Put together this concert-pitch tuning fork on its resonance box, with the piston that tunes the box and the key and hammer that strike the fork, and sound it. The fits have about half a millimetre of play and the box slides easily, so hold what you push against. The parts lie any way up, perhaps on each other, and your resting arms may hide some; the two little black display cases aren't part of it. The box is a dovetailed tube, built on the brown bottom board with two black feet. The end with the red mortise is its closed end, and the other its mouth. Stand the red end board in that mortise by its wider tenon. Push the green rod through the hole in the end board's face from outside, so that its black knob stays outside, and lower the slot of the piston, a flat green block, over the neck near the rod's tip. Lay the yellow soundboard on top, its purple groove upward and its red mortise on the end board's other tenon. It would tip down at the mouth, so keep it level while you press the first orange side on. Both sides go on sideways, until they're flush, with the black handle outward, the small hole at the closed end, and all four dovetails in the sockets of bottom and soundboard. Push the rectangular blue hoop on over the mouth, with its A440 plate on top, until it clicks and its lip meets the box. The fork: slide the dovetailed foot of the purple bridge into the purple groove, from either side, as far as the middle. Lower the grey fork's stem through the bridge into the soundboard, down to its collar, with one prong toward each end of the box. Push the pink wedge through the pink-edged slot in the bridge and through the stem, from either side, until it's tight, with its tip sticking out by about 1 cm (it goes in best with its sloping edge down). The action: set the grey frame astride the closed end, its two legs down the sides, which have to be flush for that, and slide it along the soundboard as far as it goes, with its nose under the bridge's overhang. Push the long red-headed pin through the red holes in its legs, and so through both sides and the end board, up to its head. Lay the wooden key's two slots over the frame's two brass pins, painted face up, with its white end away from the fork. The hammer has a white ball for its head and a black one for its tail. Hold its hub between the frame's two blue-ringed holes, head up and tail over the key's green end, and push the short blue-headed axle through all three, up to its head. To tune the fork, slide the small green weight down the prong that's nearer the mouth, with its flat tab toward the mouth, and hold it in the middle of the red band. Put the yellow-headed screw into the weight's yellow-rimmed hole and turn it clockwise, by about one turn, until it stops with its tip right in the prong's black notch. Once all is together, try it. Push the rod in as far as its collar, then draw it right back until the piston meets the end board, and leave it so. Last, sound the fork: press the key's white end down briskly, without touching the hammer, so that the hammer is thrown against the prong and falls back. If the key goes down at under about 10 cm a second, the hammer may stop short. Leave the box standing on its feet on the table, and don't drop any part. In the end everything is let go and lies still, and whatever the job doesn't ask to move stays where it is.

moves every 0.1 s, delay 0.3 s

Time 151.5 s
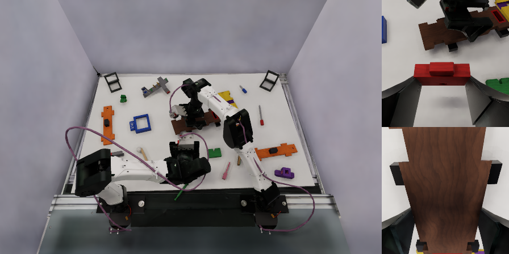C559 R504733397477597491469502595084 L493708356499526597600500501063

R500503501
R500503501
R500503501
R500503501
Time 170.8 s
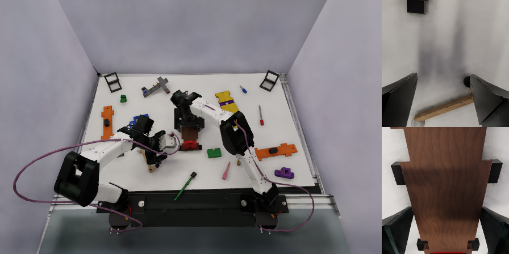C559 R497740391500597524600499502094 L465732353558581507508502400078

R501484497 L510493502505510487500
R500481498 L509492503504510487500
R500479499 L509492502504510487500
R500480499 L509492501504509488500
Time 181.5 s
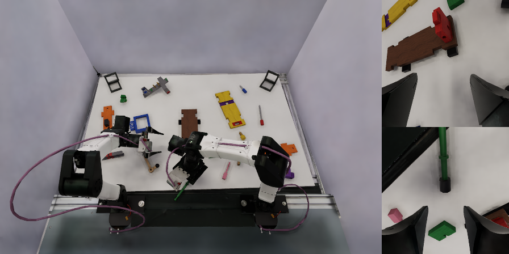C559 R500726329487598483421500561050 L467718361595531505490546412078

R498521497
R499518498
R500516498
R501515498
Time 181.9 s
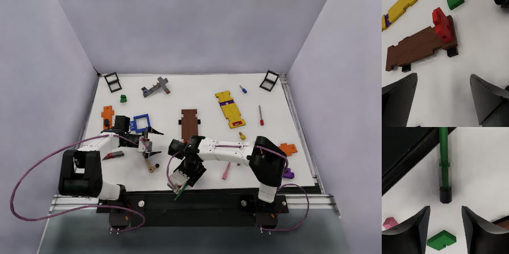C559 R500733328487598483420500561047 L467718361595531505490546412078

R502513498
R502513498
R503514498
R503513497
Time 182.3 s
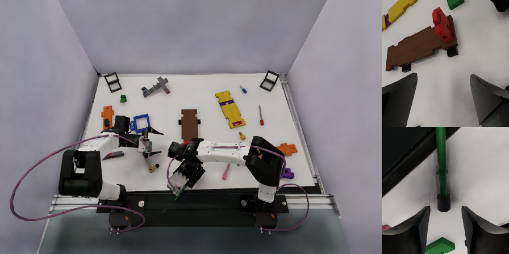C559 R499736328486598483420499560047 L467718361595531505490546412078

R504511497
R504508498
R504506498
R505506498
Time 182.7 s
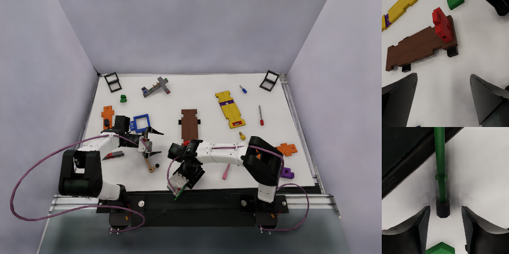C559 R499739328486598483420499560047 L467718361595531505490546412078

R505505498
R502502499
hold
hold
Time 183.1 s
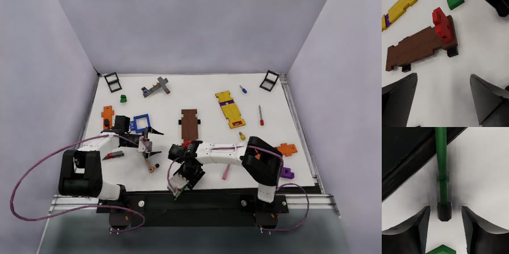C559 R499740328486598483421499561047 L467718361595531505490546412078

hold
R500500500500500500460
R500500500500499500460
R500500501500500500466
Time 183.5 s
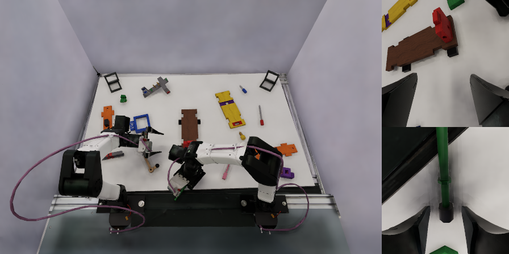C559 R499740327487598483421500561047 L467718361595531505490546412078

R501500501500500500482
R500500500500500500482
R500500500500500500482
R500491500
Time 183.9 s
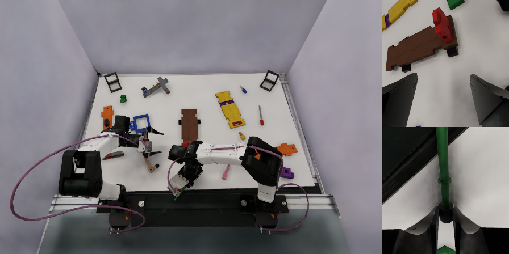C559 R499740327486598483421500561019 L467718361595531505490546412078

R501482500
R501474500
R500465501
R497467502
R498473501
R501482500
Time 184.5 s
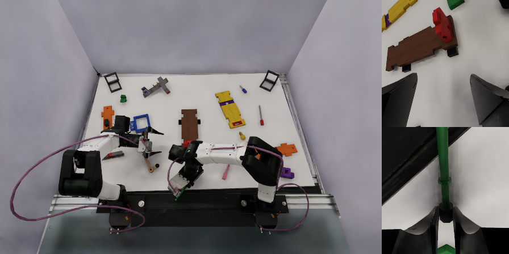C559 R500739327488598482421502561019 L467718361595531505490546412078

R502486500
R500487501
R499487501
R498487502
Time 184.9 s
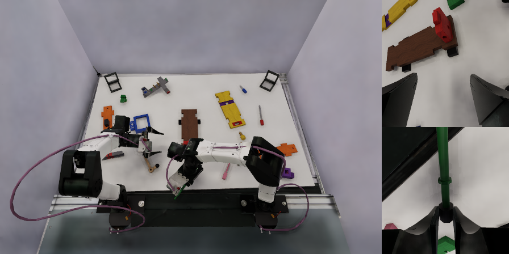C559 R500735327488598482421502561019 L467718361595531505490546412078

R497490502
R498495501
hold
hold
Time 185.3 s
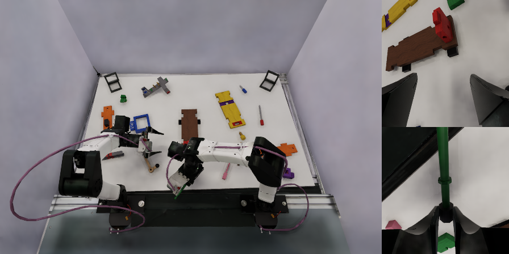C559 R500732327487598483421501561019 L467718361595531505490546412078

hold
R500502500
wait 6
R500492501499507501490
R501481501499515501490
R501472501499522502490
R501463500499526503490
R503459500499529504490
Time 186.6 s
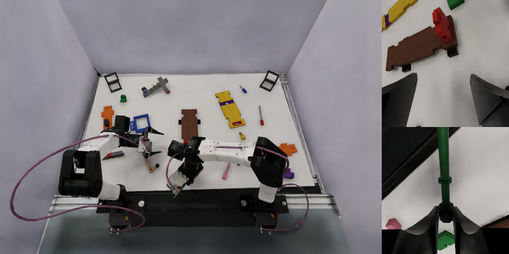C559 R500731327486598483422500563019 L467718361595531505490546412078

R506460499498530503490
R507466499497531503490
R508470499497532502490
R508476500496532503490
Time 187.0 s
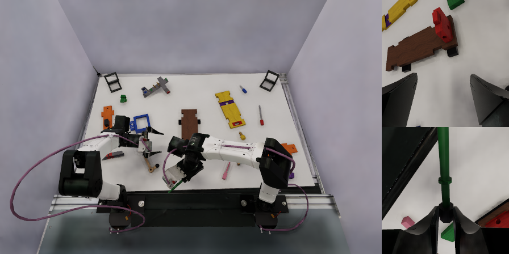C559 R499722327480597486436498577019 L467718361595531505490546412078

R506479500497532503490
R504484501496532505490
R502489501496531505490
R501497501496531505490
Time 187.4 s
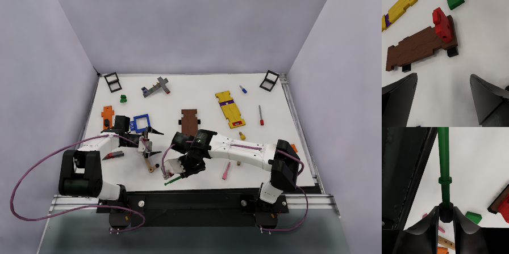C559 R500715326474596489459500591019 L467718361595531505490546412078

R499504502495531505490
R497510502495531506490
R494511504495531507490
R492511504496531509490
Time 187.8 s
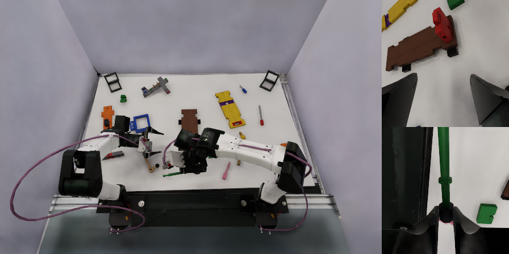C559 R502711325469595492484503599019 L467718361595531505490546412078

R490510505496531510490
R489509506496531511490
R488509507495531511490
R487508507495531512490
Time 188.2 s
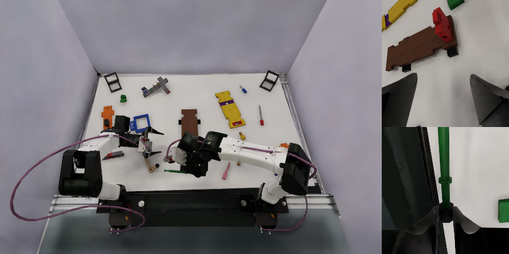C559 R503715323466594494509510599019 L467718361595531505490546412078

R487508507494531512490
R487508507494530512490
R486506507494530513490
R486506508494530513490
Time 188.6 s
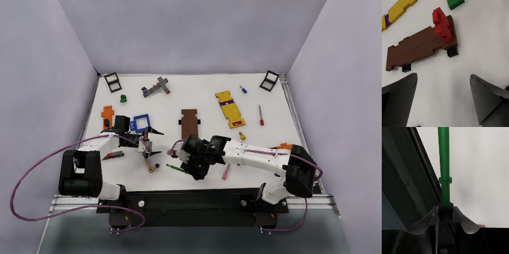C559 R502720322459591498537518591020 L467718361595531505490546412078

R486505508493530513490
R486504509493529514490
R486503509493529514490
R487503509493528514490 L513501493
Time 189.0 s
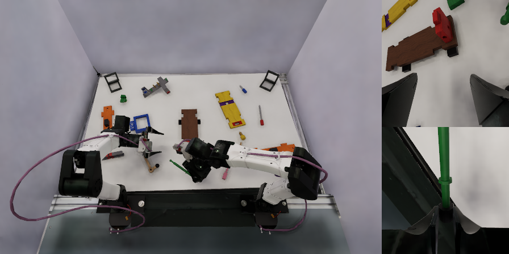C559 R501723321454589502554527580020 L467718361595531505490546412078

R486501510494526513490 L524502488
R487499511495522512490 L530503484
R487499511494523513490 L519504491
R489500511493524514490 L507503503499496500500
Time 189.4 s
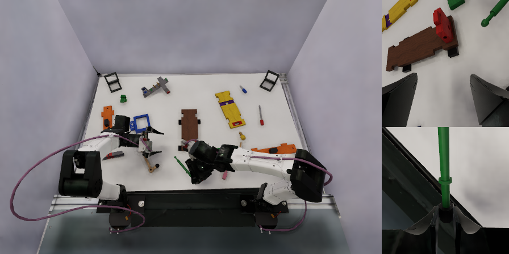C559 R501726321449586505569537562020 L469718360595530504489547412078

R490500510492526514490 L499504507499495500500
R490499510491527515490 L498507504498496501500
R488497511491527516490 L497508501498497501500
R489497512491527516490 L497509500498497501500
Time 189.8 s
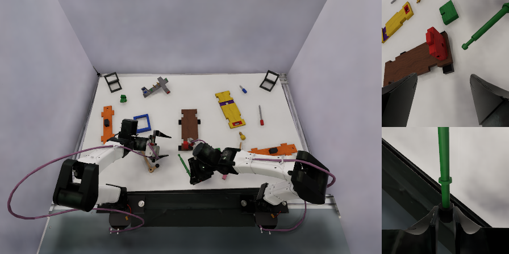C559 R500728321444582509577548542020 L476716356596529502487548413078

R490497513491527517490 L497509499
R490496514490526517490 L498507499
R491499516494521514490 L499503501
R490500518497515511490
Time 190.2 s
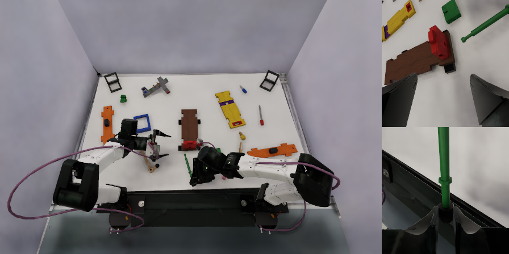C559 R500729320440579512579557522020 L476717357595530504488548413078

R490502518500510509490
R491505517502507507490
R494508514502505505490
R495507512502504505490
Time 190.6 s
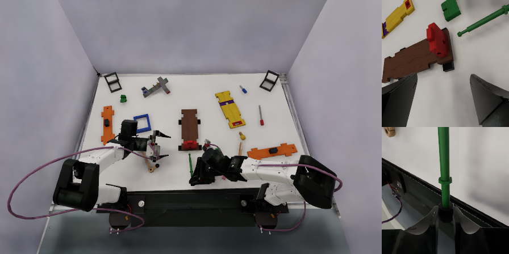C559 R499731322436575516576565503019 L475718357595530505489547413078

R495506513502503505490
R495505512502503505490
R496503509502502504490
R496501507502502504490
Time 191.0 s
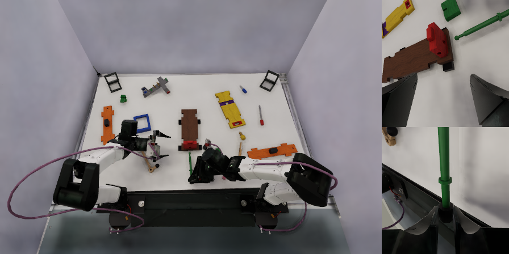C559 R499733324435574518575566501020 L475718357595530505489547412078

R496499506502501504490
R497499505502501504490
R497500505502501504490
R498500505502501503490
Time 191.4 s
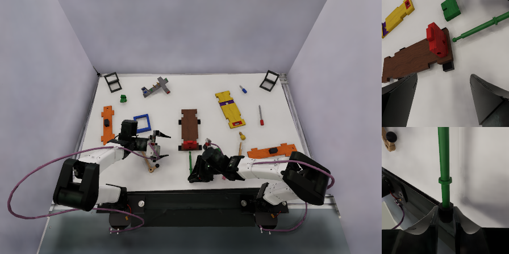C559 R498734326435573519575566500020 L475718357595530505489547412078

R498500504501501503490
R497499504
R497498502
hold
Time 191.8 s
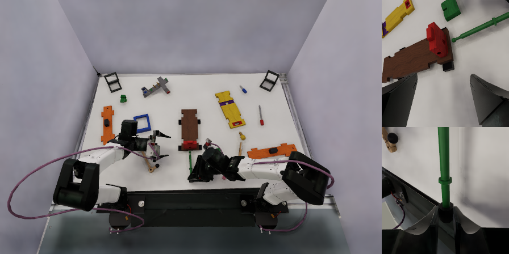C559 R498735326434573520574567500020 L475718357595530505489547412078

hold
hold
hold
hold
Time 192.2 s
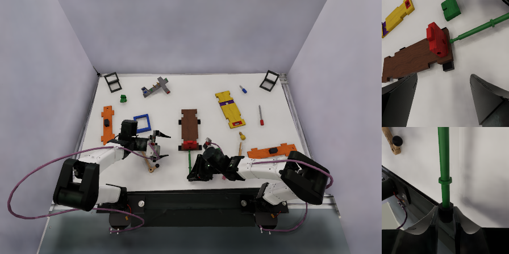C559 R497734327432571521572569500020 L475718357595530505489547412078

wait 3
R501501501501501499490
R501501503
R502500504502502500490
R502500506502502500490
R501500506502502500490
R500498506502502501490
R499497505502502501490
R499497505502502501490
R499497505502502501490
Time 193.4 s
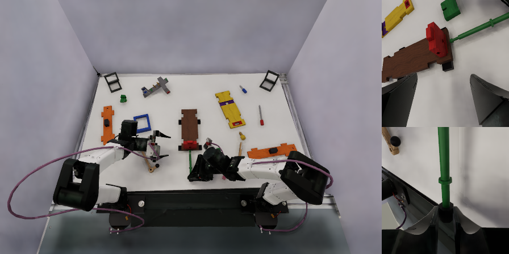C559 R498735327433571521573569500020 L475718357595530505489547412078

R499497505502502501490
R499497505502502501490
R499498505
R499498504
R500499502
hold
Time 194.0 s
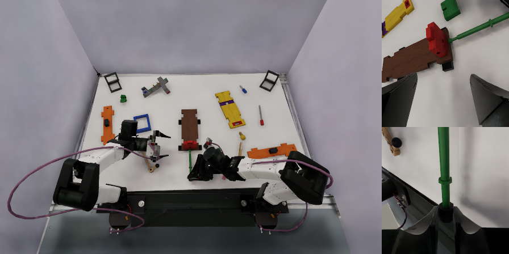C559 R498735328433571522572569500020 L475718357595530505489547412078

hold
hold
hold
hold
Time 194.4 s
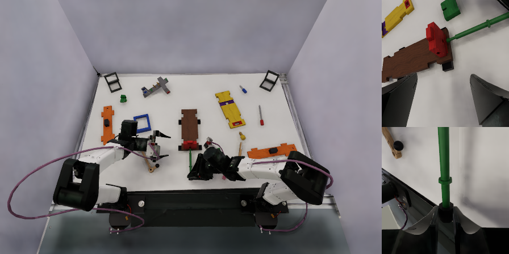C559 R498735328433570524572569500020 L475718357595530505489547412078

hold
R500500502
R500500504
R499499506
R499499507
R498499506
R496499506
R496499505
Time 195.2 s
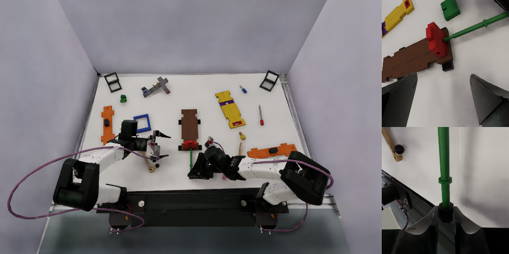C559 R499734330433570525572569498020 L475718357595530505489547412078

R496499505
R495498504
R495498504
R495498504
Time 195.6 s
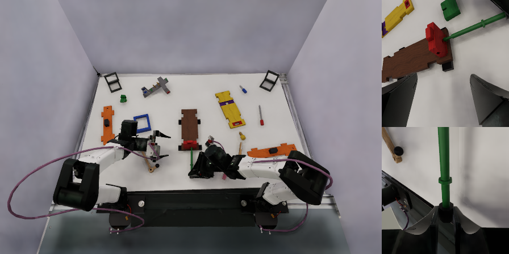C559 R499735331433570524572569498020 L475718357595530505489547412078

R495498504
R495498504
R496498502
R498498501
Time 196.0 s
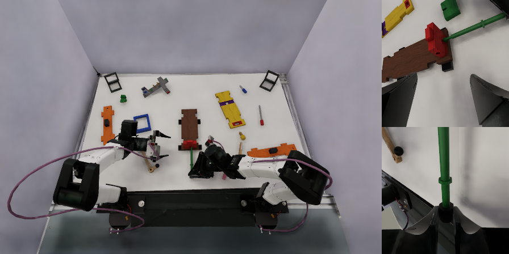C559 R499735331433570524572569498020 L475718357595530505489547412078

R499497500
R499497500
R499498500
R499498500
